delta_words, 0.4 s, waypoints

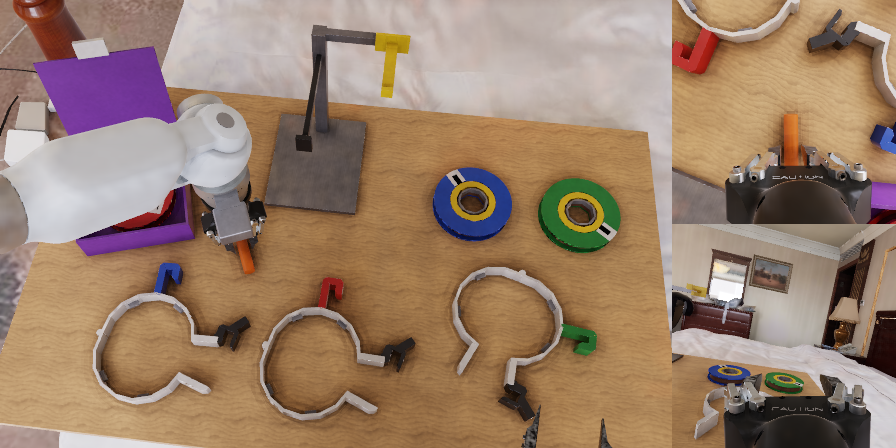R 285 831 145, 26 1 97, 95 -18 -25, 73. L -148 963 433, 0 100 0, -95 0 -30, 26. Camera 1072, 0 90 44, 100 0 0

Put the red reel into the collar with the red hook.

R left 36 up 12 away 14 tipaway 6 ccw 8 tipright 7 close 13 L left 21 up 47 away 6 tipaway 1 ccw 1 open 5
